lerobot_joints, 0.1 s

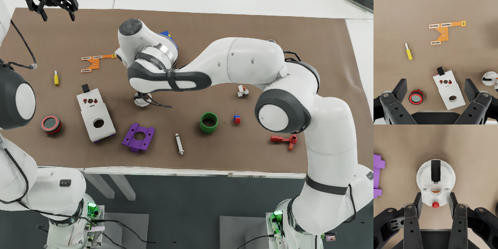R joints 31 39 28 -81 -21 116 -29, 428 169 77, 1 -1 -100, 100 6 1, 44. L joints 1 0 -1 -98 0 97 -1, 554 443 306, -4 1 -100, 7 -100 -1, 88. Camera -181 9 1031, 44 0 -90, 3 -100 2
{"right_j1.pos": 31.4, "right_j2.pos": 38.6, "right_j3.pos": 28.2, "right_j4.pos": -81.4, "right_j5.pos": -20.6, "right_j6.pos": 115.7, "right_j7.pos": -29.3, "right_grip.pos": 50, "left_j1.pos": 1.0, "left_j2.pos": 0.1, "left_j3.pos": -1.2, "left_j4.pos": -98.3, "left_j5.pos": 0.1, "left_j6.pos": 96.9, "left_j7.pos": -0.7, "left_grip.pos": 100}

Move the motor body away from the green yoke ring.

{"right_j1.pos": 30.3, "right_j2.pos": 39.8, "right_j3.pos": 29.4, "right_j4.pos": -80.2, "right_j5.pos": -20.9, "right_j6.pos": 115.3, "right_j7.pos": -29.9, "right_grip.pos": 5, "left_j1.pos": 1.0, "left_j2.pos": 0.1, "left_j3.pos": -1.2, "left_j4.pos": -98.3, "left_j5.pos": 0.1, "left_j6.pos": 96.9, "left_j7.pos": -0.7, "left_grip.pos": 100}
